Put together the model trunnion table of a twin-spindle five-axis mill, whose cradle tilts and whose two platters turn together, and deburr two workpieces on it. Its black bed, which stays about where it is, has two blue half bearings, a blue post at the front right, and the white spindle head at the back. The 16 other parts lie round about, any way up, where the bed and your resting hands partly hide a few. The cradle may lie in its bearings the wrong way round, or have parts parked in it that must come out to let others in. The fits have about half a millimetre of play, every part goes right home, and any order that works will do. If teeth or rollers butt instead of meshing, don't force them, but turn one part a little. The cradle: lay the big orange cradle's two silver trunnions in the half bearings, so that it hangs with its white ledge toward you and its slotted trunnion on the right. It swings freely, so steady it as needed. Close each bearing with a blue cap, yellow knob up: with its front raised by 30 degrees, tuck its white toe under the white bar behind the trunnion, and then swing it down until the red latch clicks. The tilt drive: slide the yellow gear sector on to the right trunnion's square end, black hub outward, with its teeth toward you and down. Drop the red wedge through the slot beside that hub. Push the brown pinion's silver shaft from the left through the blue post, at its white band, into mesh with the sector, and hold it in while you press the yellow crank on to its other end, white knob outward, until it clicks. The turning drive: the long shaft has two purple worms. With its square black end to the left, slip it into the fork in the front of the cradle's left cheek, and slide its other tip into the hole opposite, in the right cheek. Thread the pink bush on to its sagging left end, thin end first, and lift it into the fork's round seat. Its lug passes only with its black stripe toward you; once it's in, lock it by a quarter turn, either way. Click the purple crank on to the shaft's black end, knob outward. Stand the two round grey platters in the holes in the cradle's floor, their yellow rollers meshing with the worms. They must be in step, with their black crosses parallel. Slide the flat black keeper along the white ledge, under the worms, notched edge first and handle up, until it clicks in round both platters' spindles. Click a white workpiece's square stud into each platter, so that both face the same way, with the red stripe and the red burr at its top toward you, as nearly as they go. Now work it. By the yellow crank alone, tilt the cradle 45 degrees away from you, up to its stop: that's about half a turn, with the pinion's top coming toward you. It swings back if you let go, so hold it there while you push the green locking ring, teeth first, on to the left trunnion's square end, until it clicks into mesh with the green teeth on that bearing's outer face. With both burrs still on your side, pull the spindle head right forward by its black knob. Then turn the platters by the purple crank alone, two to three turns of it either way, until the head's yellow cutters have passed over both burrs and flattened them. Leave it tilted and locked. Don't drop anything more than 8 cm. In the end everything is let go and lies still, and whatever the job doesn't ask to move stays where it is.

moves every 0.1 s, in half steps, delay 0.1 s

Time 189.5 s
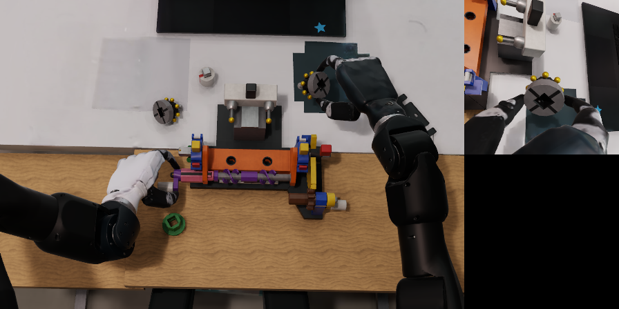C570 R537745370446581524497470595043e571730277 L477765336558581502499498600037e419687303

R420446457501454456490e510444535
R427466444502452447490e514442533
R436480435503448439490
R455510429500452437490
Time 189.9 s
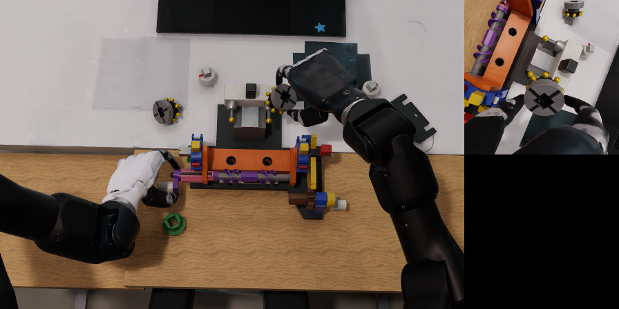C570 R522739359469595509459478588043e572722282 L477765336558581502499498600037e419687303

R469532429500456437490
R489554439501464445490e513470510
R497564446502470451490e515474508
R507554471502484469490
